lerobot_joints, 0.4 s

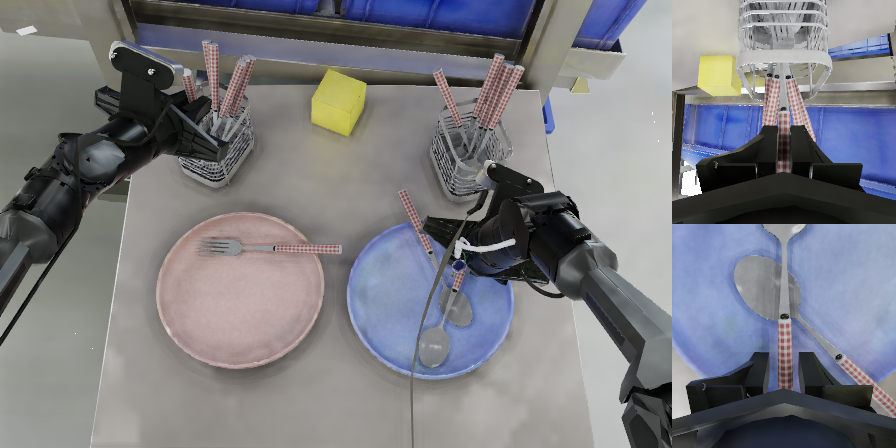R joints 16 101 -64 6 42 33, 356 -185 32, 22 12 -97, 34 92 19, 24. L joints -11 101 -74 -52 15 61, 502 160 157, 77 -37 -51, 44 90 2, 9. Camera -2 8 860, 44 -3 -90, 1 -100 3
{"right_j1.pos": 15.6, "right_j2.pos": 100.7, "right_j3.pos": -63.9, "right_j4.pos": 6.5, "right_j5.pos": 42.3, "right_j6.pos": 32.5, "right_grip.pos": 28, "left_j1.pos": -10.9, "left_j2.pos": 101.1, "left_j3.pos": -74.0, "left_j4.pos": -52.1, "left_j5.pos": 14.6, "left_j6.pos": 61.4, "left_grip.pos": 11}

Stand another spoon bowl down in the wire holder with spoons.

{"right_j1.pos": 15.4, "right_j2.pos": 100.7, "right_j3.pos": -63.2, "right_j4.pos": 7.8, "right_j5.pos": 40.5, "right_j6.pos": 31.3, "right_grip.pos": 0, "left_j1.pos": -10.1, "left_j2.pos": 98.5, "left_j3.pos": -70.9, "left_j4.pos": -51.7, "left_j5.pos": 17.6, "left_j6.pos": 61.7, "left_grip.pos": 38}
